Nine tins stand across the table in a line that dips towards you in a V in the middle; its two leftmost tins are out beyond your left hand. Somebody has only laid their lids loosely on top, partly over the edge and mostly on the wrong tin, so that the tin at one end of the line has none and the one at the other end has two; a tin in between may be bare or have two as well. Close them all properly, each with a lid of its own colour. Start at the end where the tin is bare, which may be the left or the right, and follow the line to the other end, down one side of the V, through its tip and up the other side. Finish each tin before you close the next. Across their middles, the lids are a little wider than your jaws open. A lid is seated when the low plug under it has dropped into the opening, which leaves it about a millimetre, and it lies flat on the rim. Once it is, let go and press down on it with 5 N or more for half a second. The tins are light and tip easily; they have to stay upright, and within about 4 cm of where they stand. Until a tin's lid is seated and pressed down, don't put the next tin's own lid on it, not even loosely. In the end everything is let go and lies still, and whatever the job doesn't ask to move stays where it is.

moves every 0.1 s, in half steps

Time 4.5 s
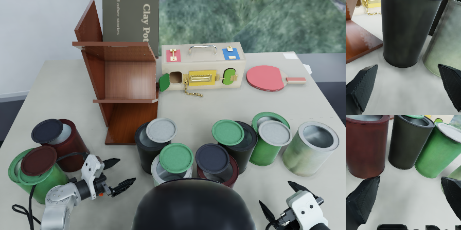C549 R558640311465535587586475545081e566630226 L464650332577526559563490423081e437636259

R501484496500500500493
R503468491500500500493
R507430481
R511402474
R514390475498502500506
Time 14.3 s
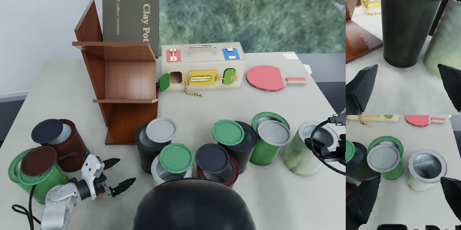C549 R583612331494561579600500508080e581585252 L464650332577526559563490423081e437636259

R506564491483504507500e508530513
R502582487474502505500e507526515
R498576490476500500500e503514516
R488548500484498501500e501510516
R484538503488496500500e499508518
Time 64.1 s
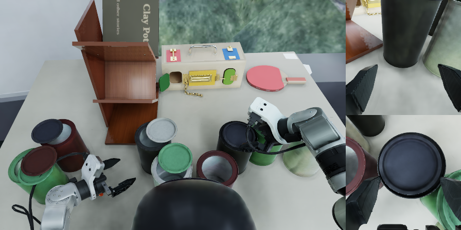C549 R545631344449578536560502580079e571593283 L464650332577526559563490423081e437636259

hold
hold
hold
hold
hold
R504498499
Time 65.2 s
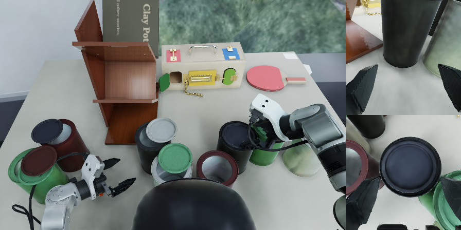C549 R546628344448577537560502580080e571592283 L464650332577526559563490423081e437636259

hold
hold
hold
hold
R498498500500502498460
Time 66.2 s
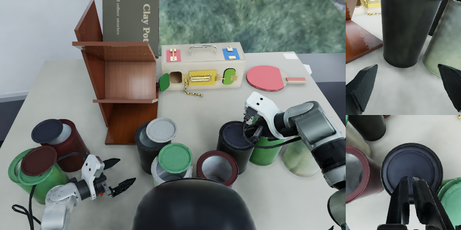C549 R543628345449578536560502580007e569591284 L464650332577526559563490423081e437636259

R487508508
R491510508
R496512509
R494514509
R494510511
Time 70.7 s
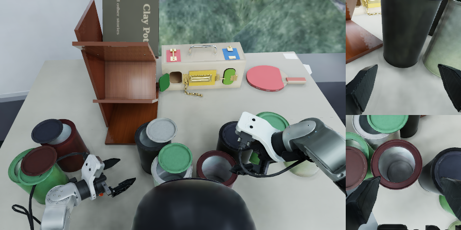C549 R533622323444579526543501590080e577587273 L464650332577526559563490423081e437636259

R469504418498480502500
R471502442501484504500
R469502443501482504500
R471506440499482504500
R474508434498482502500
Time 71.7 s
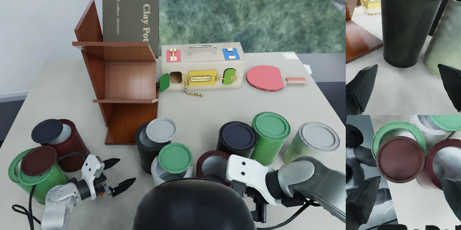C549 R525625302439578515525501597080e580585261 L464650332577526559563490423081e437636259

R488508478
R491506485
R494510491
R495516495498498502500
R495514495
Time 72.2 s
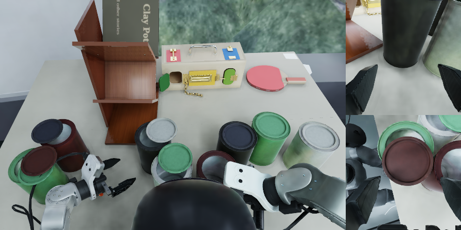C549 R524627299438578513522501597080e580585260 L464650332577526559563490423081e437636259

R497514496
R498512498
R500510498
R500508498
R500506498
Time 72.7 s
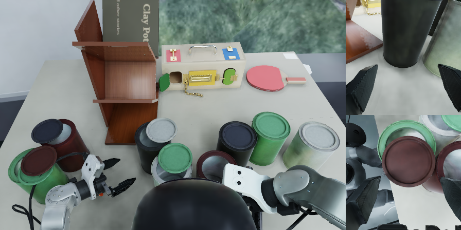C549 R523628299438577513522501598080e580585260 L464650332577526559563490423081e437636259

R500506498
R500506498
R500504498
hold
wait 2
R498508500
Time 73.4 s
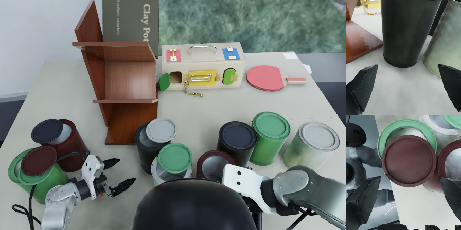C549 R523628299438578513522502597080e580585261 L464650332577526559563490423081e437636259

R496516501
R492518499
R490514502
R488508502
R490506502
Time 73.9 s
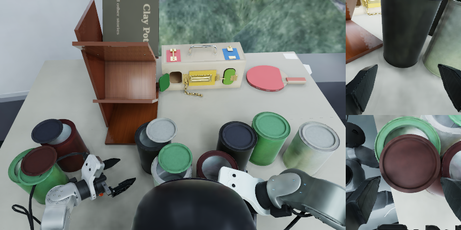C549 R521631299438577513522501598080e580586263 L464650332577526559563490423081e437636259

R492506499
R492504499
R494504499
R494504499
R494502499
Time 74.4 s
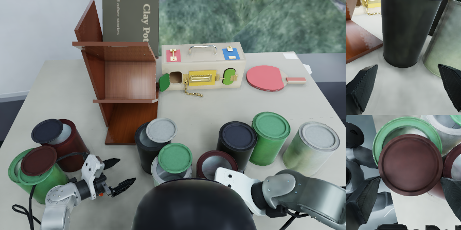C549 R520633299438577513522501597080e580587265 L464650332577526559563490423081e437636259

R494502499
R496500499498500500495
R496500499498500500495
R498496498
R498492500
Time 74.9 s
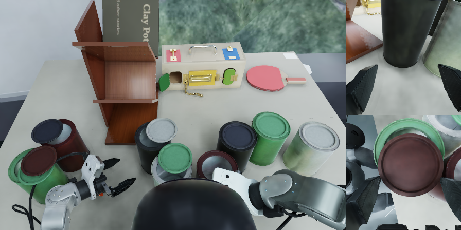C549 R519633299438577512522502598079e580588266 L464650332577526559563490423081e437636259

R500484500
R500476502500500500506
R500472500
R500470502
R500480500
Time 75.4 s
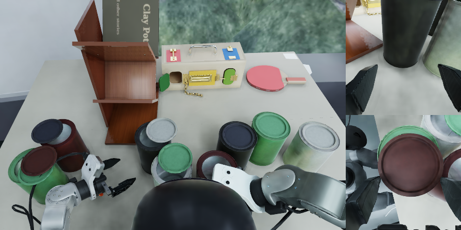C549 R519629299438578512522502598079e579586266 L464650332577526559563490423081e437636259

R500488502
R500494500
R500494502
R500494502
R500494502
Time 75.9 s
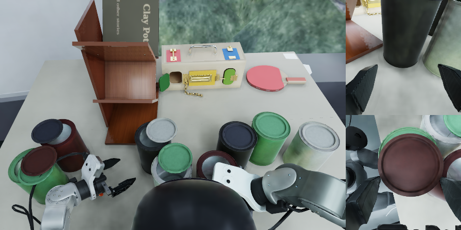C549 R519628299438578512522503597079e579586266 L464650332577526559563490423081e437636259

R500496502
hold
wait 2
R508496513
R516494523
R533492547
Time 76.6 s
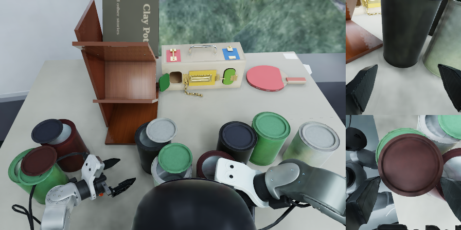C549 R520626302438577512522503597079e579586266 L464650332577526559563490423081e437636259

R542494562
R542496562
R543500559
R540504554
R537506550
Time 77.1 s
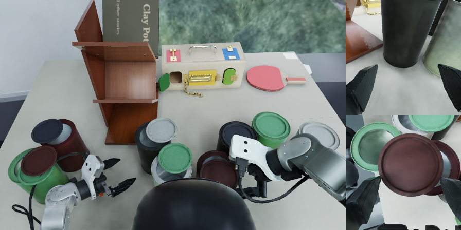C549 R528626314437577512522503597079e579588269 L464650332577526559563490423081e437636259

R532506541
R521506527
R516508521
R511510518
R511510518
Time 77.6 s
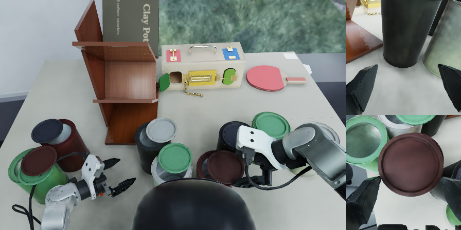C549 R533627319437577512523503597079e578590272 L464650332577526559563490423081e437636259

R511510516
R508508511
R503512506
R498514502
R496512501
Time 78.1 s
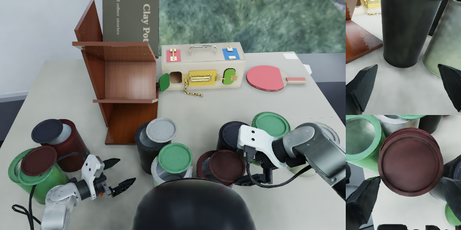C549 R534629321437577512523504597079e578591273 L464650332577526559563490423081e437636259

R496508501
R496508501
R496506499
R496504499
hold
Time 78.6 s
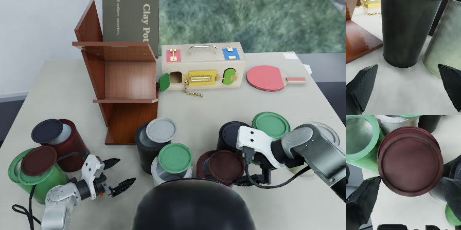C549 R533630321437577512523503597079e577591273 L464650332577526559563490423081e437636259

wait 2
R492504499
R486504501
R482504503
R482502503
R486500502
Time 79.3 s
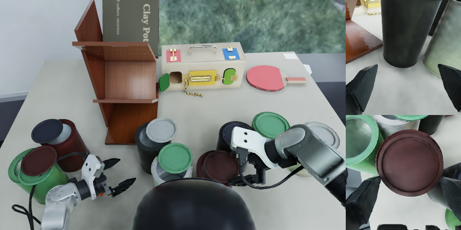C549 R531631322438578512522502597079e577592275 L464650332577526559563490423081e437636259

R490500502
R492498501
R494498501
R496498499
R498498498500500500514
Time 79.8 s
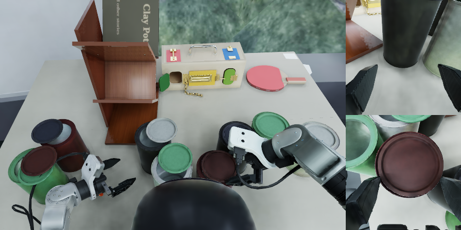C549 R530631322438578513523502597079e576592275 L464650332577526559563490423081e437636259

R498498498
hold
hold
hold
hold
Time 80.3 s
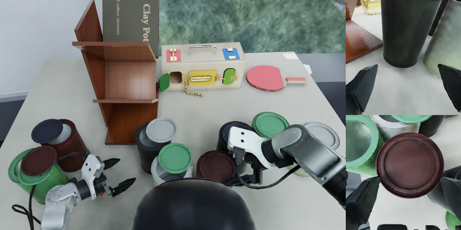C549 R529631322438578512523502597080e576592275 L464650332577526559563490423081e437636259

R502498500
R506496499
R506490499
R504482499
R500486500
R502494500
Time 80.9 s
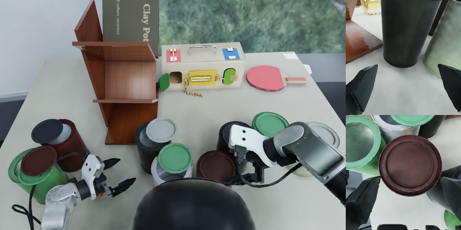C549 R530629322438578512522502598080e576591275 L464650332577526559563490423081e437636259

hold
hold
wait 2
R496496503502502502460
R494494503502502502460
R485494505500500500460
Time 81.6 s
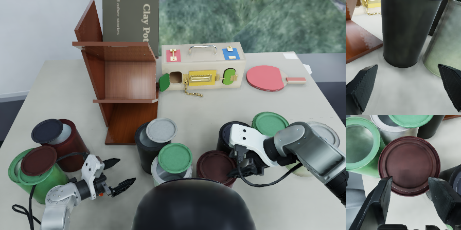C549 R530628322438577513523502597042e576591275 L464650332577526559563490423081e437636259

R477496506500500500460
R471498507500500500472
R475502507500502500489
R480506504
R488510502
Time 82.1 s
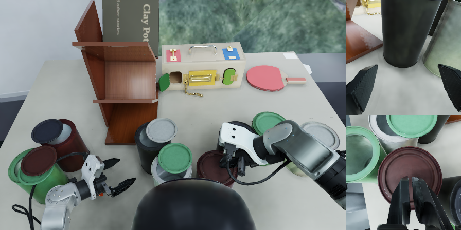C549 R525629323438578513523502597006e574591278 L464650332577526559563490423081e437636259

R492512501
R492514501
R490512502
R490508502
R493508495
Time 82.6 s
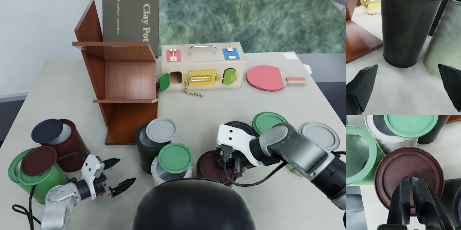C549 R524631324438577514523502597006e574592279 L464650332577526559563490423081e437636259

R496508487
R500510498
R503512508
R505514515
R512518510
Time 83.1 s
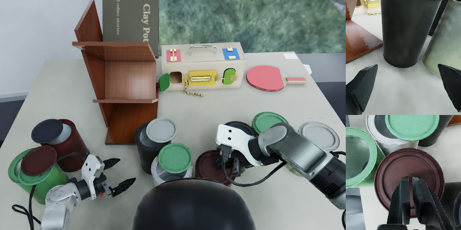C549 R523631324436576513522502598006e574593279 L464650332577526559563490423081e437636259

R514522501
R516524497
R517526493497502494500
R519530491497504492500
R517530491495504493500
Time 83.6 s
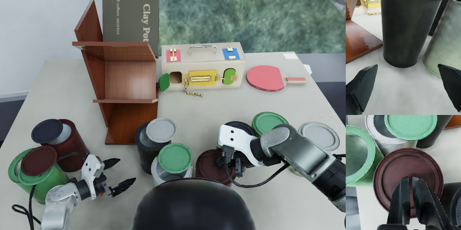C549 R523631325435574515520498598006e575593278 L464650332577526559563490423081e437636259

R517530491492504491500
R515528491490504492500
R515528491490504492500
R515528493490506492500
R515528493490506492500
R515528491490504492500
R515528491491504494500
R515528491490504492500
R515528493490504492500
R515528493490506492500
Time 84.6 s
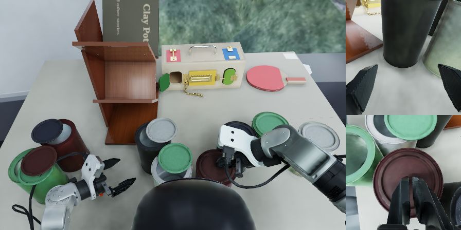C549 R523631325435574515520498598006e575593278 L464650332577526559563490423081e437636259

R515528491490504492500
R515528491491504494500
R515528491491506494500
R511522494490506492500
R509514492490506492500
R507496493489504494500
R501480494491502496500
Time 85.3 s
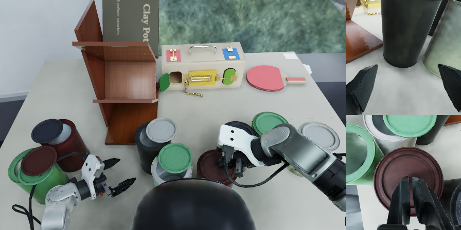C549 R524631324437576515522499597006e575593278 L464650332577526559563490423081e437636259

R489468498493502497540
R477460506498500498540
R455474512498500500540
R444488518500502500540
R442498519500502500530
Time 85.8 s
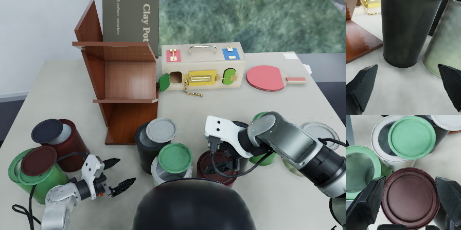C549 R517625325438577512521502598066e570590284 L464650332577526559563490423081e437636259

R464498515500504500514
R472502513
R475504511
R471504509
R477504510
